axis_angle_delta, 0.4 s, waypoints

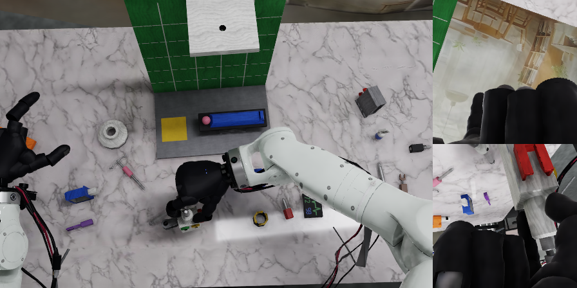R 299 36 164, -73 21 -65, -29 -96 1, 22, tips -14 -141 196, -3 -163 188, -30 -137 94, -13 -136 82, 2 -128 80. L 459 307 267, 50 -72 -48, 86 49 16, 95, tips -78 105 188, -69 223 185, -29 139 85, -18 136 76, 1 130 70. Camera 165 -24 1124, 29 0 -96, -2 -100 0

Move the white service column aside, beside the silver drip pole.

right position: 0.2 1.0 0.5; rotation: 0.06 -0.01 -1.00 3.9; gripper: 0.0; thumb: 0.0 0.0 0.0; index: 0.0 0.0 0.0
left position: 0.0 0.0 0.0; rotation: 0.33 -0.47 0.82 0.1
